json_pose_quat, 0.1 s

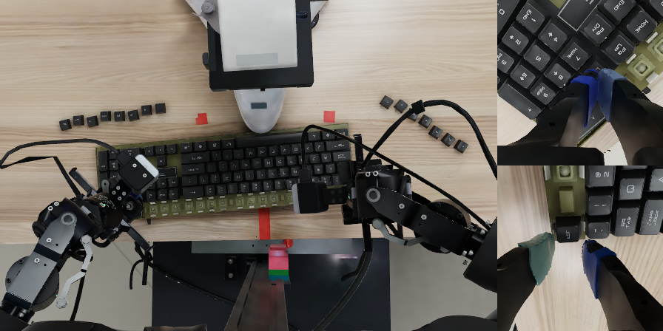R 160 -140 50, 3 0 -100, 100 7 3, 20. L 154 211 40, 19 -19 -96, -71 -70 -1, 0. Camera 147 -7 853, 7 4 -100, -1 -100 -4
{"right": {"position": [0.160, -0.140, 0.050], "rotation": [0.011, 0.681, 0.732, 0.010], "gripper": 0.020}, "left": {"position": [0.154, 0.211, 0.040], "rotation": [0.049, 0.913, -0.385, 0.127], "gripper": 0.000}}

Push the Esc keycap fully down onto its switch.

{"right": {"position": [0.159, -0.140, 0.048], "rotation": [-0.032, 0.686, 0.727, -0.018], "gripper": 0.000}, "left": {"position": [0.151, 0.212, 0.038], "rotation": [0.049, 0.914, -0.384, 0.125]}}
